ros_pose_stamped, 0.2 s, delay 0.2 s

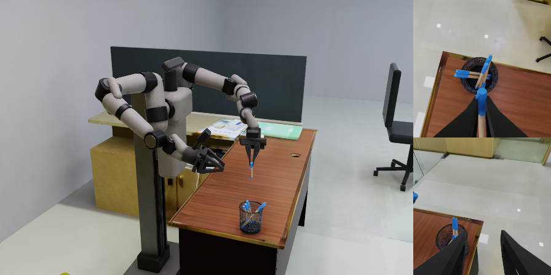R 402 -437 299, 93 19 -32, 20 -98 0, 35. L 477 -280 258, 9 -56 -82, -99 -17 0, 7. Base. Camera 749 -1624 857, -30 89 -34, 95 32 0
right_pose: {position: {x: 0.4018, y: -0.4370, z: 0.2992}, orientation: {x: -0.808, y: -0.081, z: -0.581, w: 0.060}}
right_gripper: {position: 0.0352}
left_pose: {position: {x: 0.4766, y: -0.2802, z: 0.2583}, orientation: {x: 0.729, y: -0.617, z: 0.227, w: 0.193}}
left_gripper: {position: 0.0072}
base: {forward: 0.0000, left: 0.0000, turn_left: 0.000}

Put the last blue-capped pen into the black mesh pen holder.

right_pose: {position: {x: 0.4020, y: -0.4368, z: 0.2992}, orientation: {x: -0.808, y: -0.081, z: -0.580, w: 0.060}}
right_gripper: {position: 0.0350}
left_pose: {position: {x: 0.4928, y: -0.3054, z: 0.2683}, orientation: {x: 0.716, y: -0.599, z: 0.277, w: 0.228}}
left_gripper: {position: 0.0000}
